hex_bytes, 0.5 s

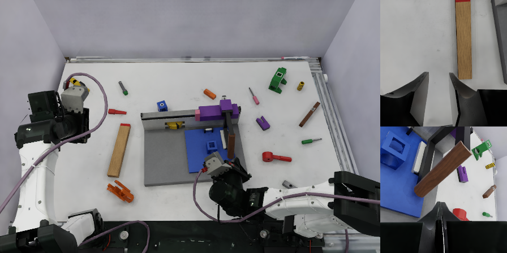R 144 847 383, -3 23 97, 70 -69 19, 0. L -331 751 434, 9 76 64, 99 2 -16, 28. Camera 954, 0 86 52, 100 0 0

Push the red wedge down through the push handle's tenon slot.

80994A8A38B36B87F6FFF8F67CE8587D07385FAA6E
